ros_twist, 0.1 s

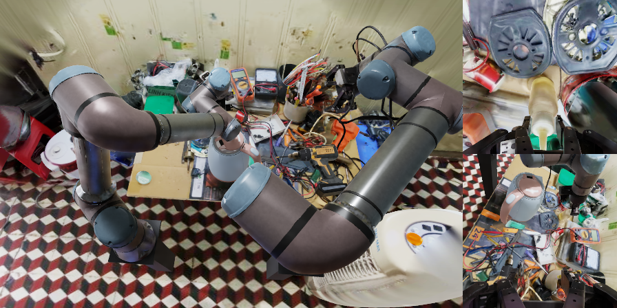R 407 -324 394, 23 36 -91, 90 27 33, 63. L 606 52 117, 44 10 -89, -21 98 1, 39. Camera -194 -46 1069, 49 2 -87, 6 -100 2

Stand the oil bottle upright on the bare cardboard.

right_twist: {linear: {x: 0.000, y: 0.000, z: 0.000}, angular: {x: 0.00, y: 0.00, z: 0.00}}
right_gripper: {position: 0.063}
left_twist: {linear: {x: -0.003, y: 0.000, z: 0.018}, angular: {x: 0.00, y: 0.00, z: 0.00}}
left_gripper: {position: 0.000}
